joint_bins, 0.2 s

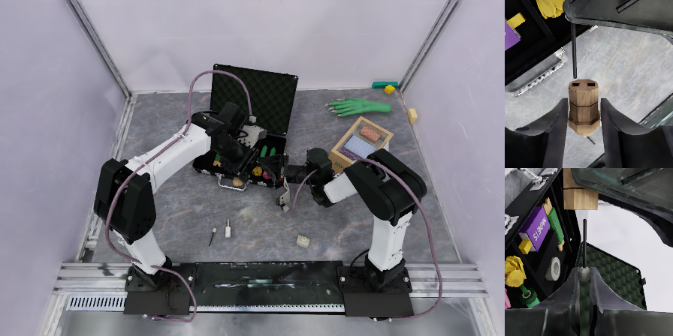R joints 30 113 37 66 -52 -88, 331 13 108, 14 98 -11, 18 8 98, 10. L joints -32 102 83 -53 18 6, 285 69 120, 8 -42 -91, -67 -70 26, 30. Camera -112 15 859, 49 3 -87, 1 -100 -3

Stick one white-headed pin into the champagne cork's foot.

131 130 128 130 128 128 0 128 128 128 129 128 128 0
